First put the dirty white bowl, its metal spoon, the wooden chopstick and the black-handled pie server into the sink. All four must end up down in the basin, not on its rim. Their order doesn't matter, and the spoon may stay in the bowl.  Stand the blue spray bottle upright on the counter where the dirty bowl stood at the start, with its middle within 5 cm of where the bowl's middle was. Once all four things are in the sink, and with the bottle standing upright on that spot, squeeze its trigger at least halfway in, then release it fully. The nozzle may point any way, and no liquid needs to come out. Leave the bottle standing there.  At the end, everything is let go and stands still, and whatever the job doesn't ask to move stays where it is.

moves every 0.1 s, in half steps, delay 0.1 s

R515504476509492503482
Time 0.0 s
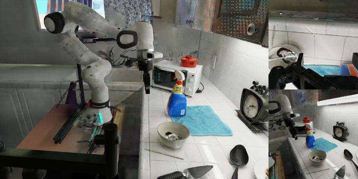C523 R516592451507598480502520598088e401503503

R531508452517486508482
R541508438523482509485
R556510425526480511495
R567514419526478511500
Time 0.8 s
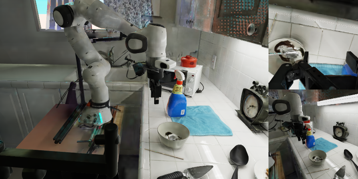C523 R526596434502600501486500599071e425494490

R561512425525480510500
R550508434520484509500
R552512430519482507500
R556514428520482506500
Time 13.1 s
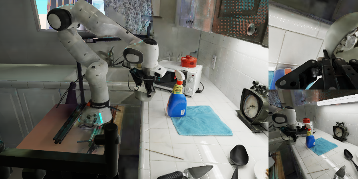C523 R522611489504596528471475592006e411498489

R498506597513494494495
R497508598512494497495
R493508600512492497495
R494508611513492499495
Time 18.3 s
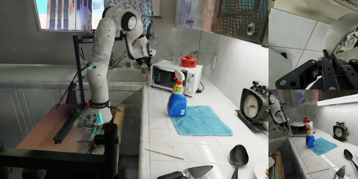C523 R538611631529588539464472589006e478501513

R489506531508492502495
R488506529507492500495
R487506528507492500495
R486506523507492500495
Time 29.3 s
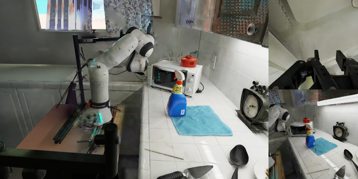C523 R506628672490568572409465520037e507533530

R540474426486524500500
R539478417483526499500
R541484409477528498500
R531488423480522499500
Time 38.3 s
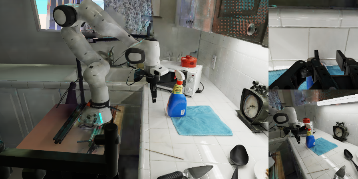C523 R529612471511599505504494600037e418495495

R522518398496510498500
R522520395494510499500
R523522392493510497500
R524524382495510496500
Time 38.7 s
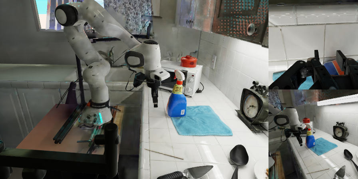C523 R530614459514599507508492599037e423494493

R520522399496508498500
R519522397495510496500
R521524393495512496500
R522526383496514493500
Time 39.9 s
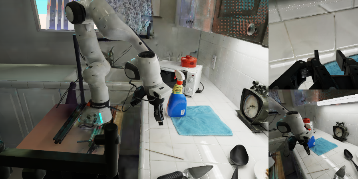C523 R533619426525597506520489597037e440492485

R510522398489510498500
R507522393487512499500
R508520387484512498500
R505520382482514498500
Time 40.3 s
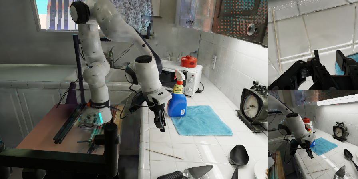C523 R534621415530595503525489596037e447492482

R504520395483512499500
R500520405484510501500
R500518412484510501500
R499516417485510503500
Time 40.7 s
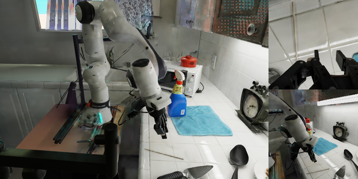C523 R535622404534594498529492595037e454493481

R496514424485508503500
R495514429486508504500
R494512435488506503500
R491512439489506505500
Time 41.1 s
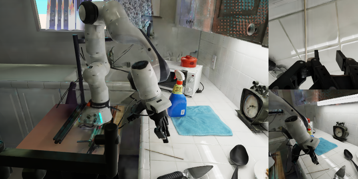C523 R535622398535593494532494595037e458494480

R490512440489506505500
R491512442489506505500
R490512444489506505500
R492514451489506505500
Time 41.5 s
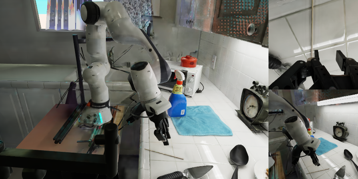C523 R535622395536593493533494594037e460494479

R492514458489506505500
R492512462490504507500
R492512465490504507500
R492510465492504505500
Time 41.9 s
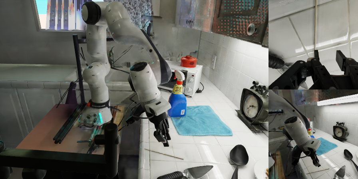C523 R535622394536593492534495594037e461495479

R492510465492504505500
R493510471492502505500
R497510481496502505500
R501506490
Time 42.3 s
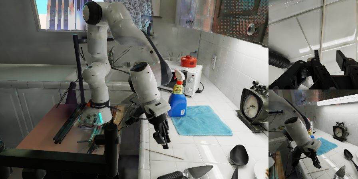C523 R534623390535593488535498593037e463495478

R502502496
hold
R499496503
R498496504
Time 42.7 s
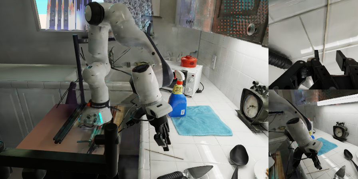C523 R534624389533593488535500594037e465496478

R498496504
R499496506
R499496506
R500496504
R500496504
R500496504
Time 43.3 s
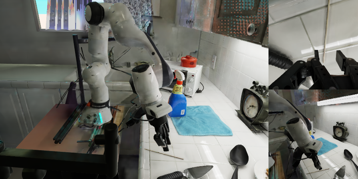C523 R534624389533594488536500593037e465496478

R511524502499500498484
R521552499499500498484
R518554495499498498487
R512556485
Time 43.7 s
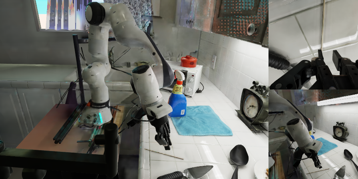C523 R536626390535593489536498593022e466496478

R509550477495498503500
R511540476495498503500
R510534479
R509526480494498502486
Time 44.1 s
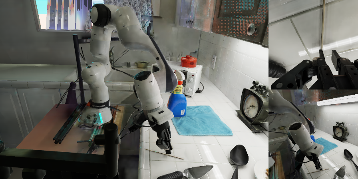C523 R537632390534593489536497593020e472499476

R505522482496498500486
R502516484496498500489
R502514484
R500514486
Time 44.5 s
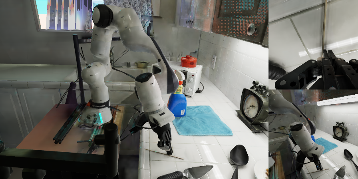C523 R538633390534593489536498593006e474499475

R501514487
R501514487
R501512490
R498510494
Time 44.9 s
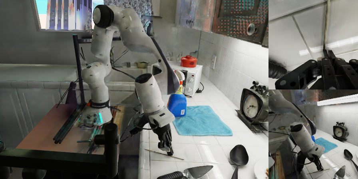C523 R538633388535593488536499593006e475500475

R496510498
R496510500
R494510502499500503494
R494510502499500503494
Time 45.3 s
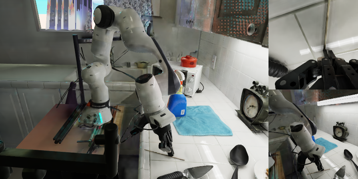C523 R538633388535593487535499594006e475500475

R495510503501500502495
R495510508
R495510508
R495510508
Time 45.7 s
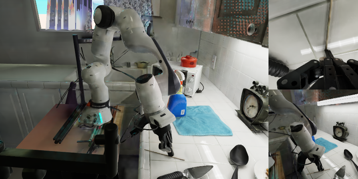C523 R538633387535593487535500593000e475500475

R495510508
R495510508
R495510508
R495510508
R486484511
R477458515
R469434518
R464410526
R475418535507502496500
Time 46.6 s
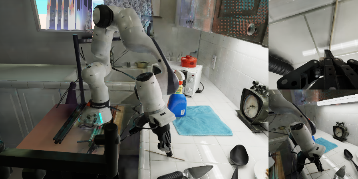C523 R536631385531594485534503594000e473499475

R485436543507502493500
R491460544510502493500
R493476540508502495500
R494482535509502496500
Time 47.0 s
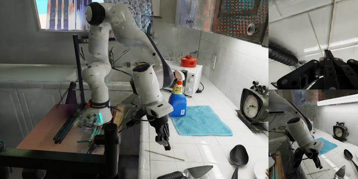C523 R534624386532593485535503594000e465496477

R496482531508502497500
R497480525507500496500
R499480517504500495500
R499484510
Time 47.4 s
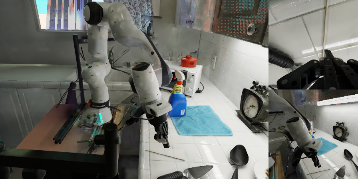C523 R533623389532594487535501594000e463495478

R500490504
hold
R502502496
R502506496
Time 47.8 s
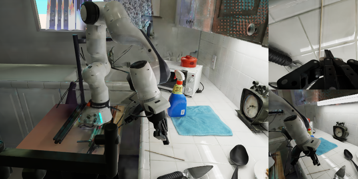C523 R533621390534593488535499594000e460494479

R501506494
R501506494
R501506494
R501506494
R501506494
R501504494
R503502493
R503498493
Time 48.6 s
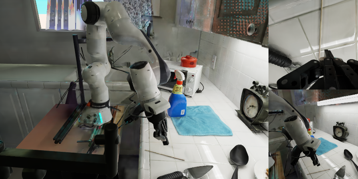C523 R533622391534593488535499594000e460495479

R505498492
R504498495
R502498496
hold
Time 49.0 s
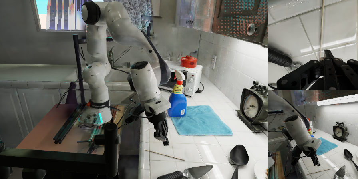C523 R533621390533593488535500594000e461495478

hold
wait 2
R515516490500500500518
R529530482500500500518
R536540474500498500515
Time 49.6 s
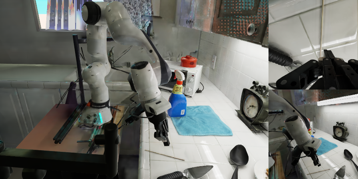C523 R535622389535593488536499593012e464496478

R532542472499498503506
R523542476
R516536480
R510530486
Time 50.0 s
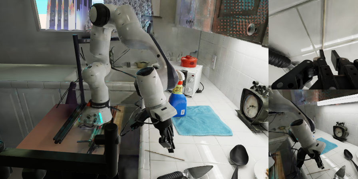C523 R539627387533593487537499593018e471498476

R507524488
R506520491
R505514492
R505514492
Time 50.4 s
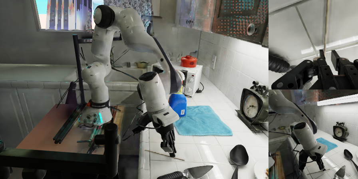C523 R540631386533594487537499593018e476500475

R505514492
R503512493
R501508494
R500502496
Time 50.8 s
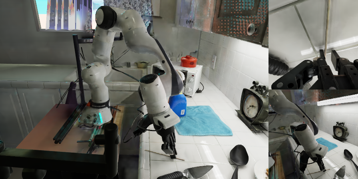C523 R541633386533594488537499593018e478502474

R500500496
R500498496
R498498497
hold
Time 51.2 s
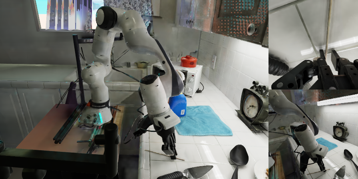C523 R541634385533594488536499593018e478502474

hold
hold
hold
hold
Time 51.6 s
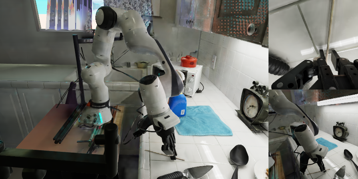C523 R541634385533593488536500593018e478502474

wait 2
R500500500500500500488
R500500500500500500488
R500500500500500500490
hold
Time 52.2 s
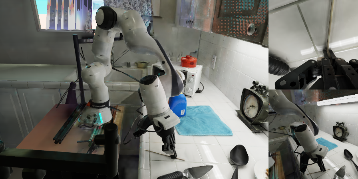C523 R541634385533593488536500593006e478502474

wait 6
R500500500500500500490
hold
hold
hold
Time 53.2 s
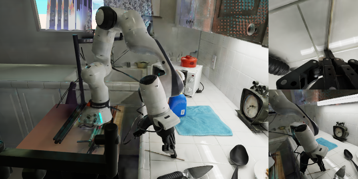C523 R541634385533593488536500593003e478502474

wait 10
R491474504
R481448508
R472424511
R466408522
R471428533
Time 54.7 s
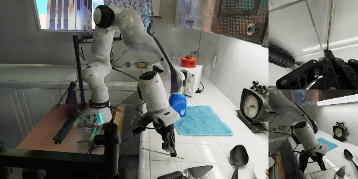C523 R539626382532593485535503594002e473500475

R478456536507502496498
R484482534506502498498
R486498530506502501498
R489502524
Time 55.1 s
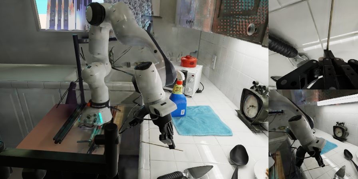C523 R537620384535593486535501594002e466496477

R491502520
R494498516
R495496510
R497494507
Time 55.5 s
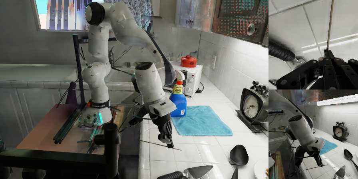C523 R537621387533593487536500593002e465496477

R498496504
hold
hold
hold
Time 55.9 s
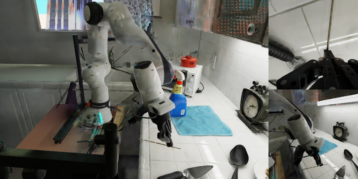C523 R536620387534593487536500593002e464496478

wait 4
R501502497
R501502497
R499504527503496505498
R496506557508494509498
R492508584512492511498
R492502598514492510498
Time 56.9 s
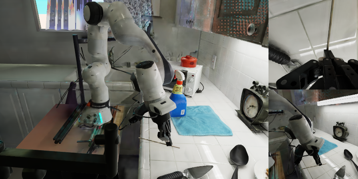C523 R536622391530595490534499594002e463495478

R492496605513492508498
R491490608511492510498
R493488585508494505498
R493486585508494505498
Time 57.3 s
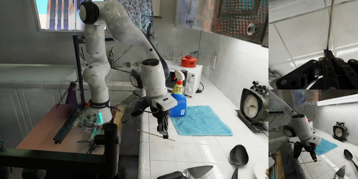C523 R535623407522597497529496596002e456493481

R491486589507492507498
R490488599508492509498
R495486580506494506498
R490486580503494505498
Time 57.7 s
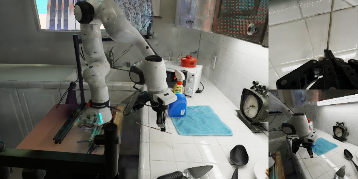C523 R534623419517599502525494597002e450492483

R487486582503494508498
R484486594504494509498
R487486575502496506498
R484484575502496506498
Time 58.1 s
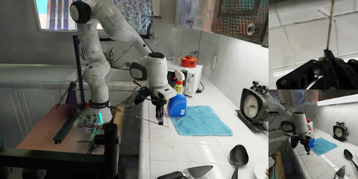C523 R533622432512599503522494597002e444492485

R480486580500496507498
R477486589498494508498
R482486571499496506498
R481486574499496506498
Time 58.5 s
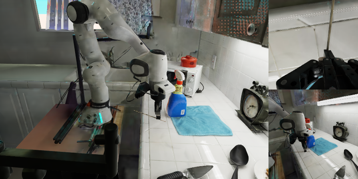C523 R531622444506600504518495598002e439492488

R479486578497494507498
R478486588495494508498
R482486571496496505498
R482486576496496505498
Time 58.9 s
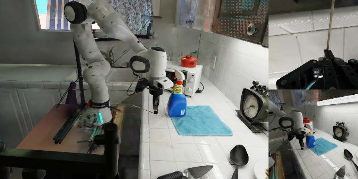C523 R529621454502600503516497599002e434492491

R482486579496494505498
R481488591496492505498
R484488575495494503498
R485488576495494503498
